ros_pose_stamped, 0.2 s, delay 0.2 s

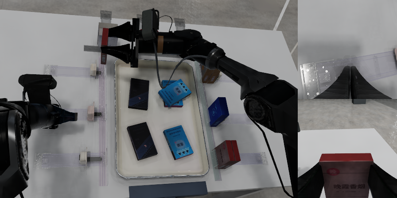R 456 144 145, 10 98 -17, 100 -9 3, 48. L 304 265 17, 42 -31 -85, -16 -95 26, 0. Camera -8 199 719, 45 -23 -87, -9 -97 21
right_pose: {position: {x: 0.4556, y: 0.1436, z: 0.1447}, orientation: {x: -0.558, y: -0.522, z: -0.484, w: 0.427}}
right_gripper: {position: 0.0484}
left_pose: {position: {x: 0.3043, y: 0.2654, z: 0.0172}, orientation: {x: 0.961, y: -0.050, z: 0.227, w: 0.147}}
left_gripper: {position: 0.0000}

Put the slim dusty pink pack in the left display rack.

right_pose: {position: {x: 0.4491, y: 0.1406, z: 0.1359}, orientation: {x: -0.548, y: -0.535, z: -0.464, w: 0.445}}
right_gripper: {position: 0.0440}
left_pose: {position: {x: 0.3041, y: 0.2654, z: 0.0172}, orientation: {x: 0.961, y: -0.051, z: 0.227, w: 0.147}}
